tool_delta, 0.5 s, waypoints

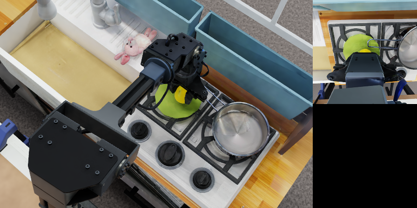R 52 684 304, 4 100 -2, 76 -4 -65, 30. Camera 753, 0 93 38, 100 0 0

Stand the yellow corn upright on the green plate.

R498499522500496500470
